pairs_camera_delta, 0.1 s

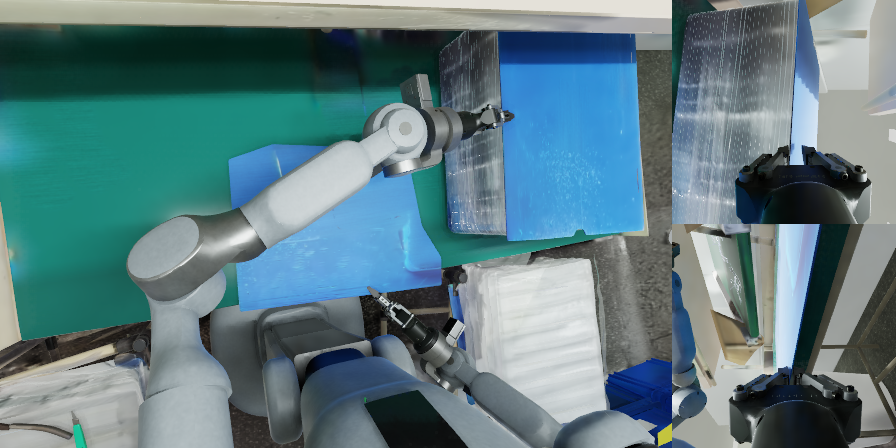R 82 154 876, -73 -68 -10, -19 7 98, 6. L 326 -204 711, 81 -26 52, 52 -9 -85, 18. Camera 824, 27 0 -96

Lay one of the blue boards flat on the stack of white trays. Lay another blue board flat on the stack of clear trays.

R: position x=+0 y=+0 z=+0 grip=-6 | L: position x=+1 y=+2 z=-2 rotation rx=-2.8 ry=-9.9 rz=-0.3 grip=+8
